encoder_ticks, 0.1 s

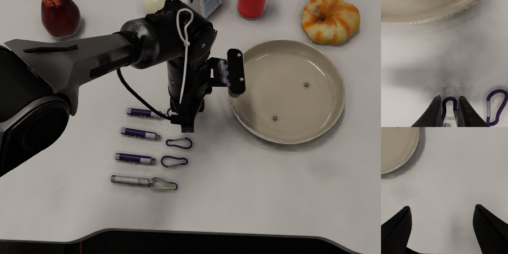R joints 3 49 -33 1 47 -1, 211 -295 198, 49 3 -87, 5 -100 0, 56. L joints -43 128 -92 2 59 45, 330 35 30, -3 2 -100, -100 -8 3, 13. Camera -9 -8 715, 41 5 -91, 7 -100 -2
2086,2610,1672,2059,2580,2035,56,1561,3500,1002,2065,2718,2564,13

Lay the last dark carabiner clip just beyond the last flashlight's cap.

2086,2610,1672,2059,2580,2035,57,1553,3501,992,2070,2718,2555,0
